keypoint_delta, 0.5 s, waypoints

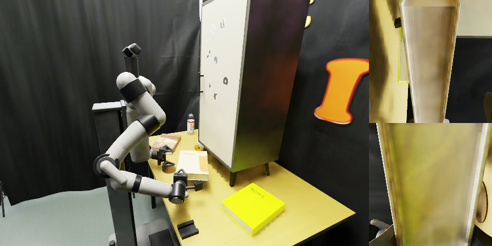R -15 574 793, 6 0 100, 0 100 0, 40. L -70 577 956, 95 -1 -31, 0 -100 1, 89. Camera 672, 0 34 94, 100 0 0

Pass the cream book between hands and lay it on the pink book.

R496504507500541500499461500 L500500500500495500500504500
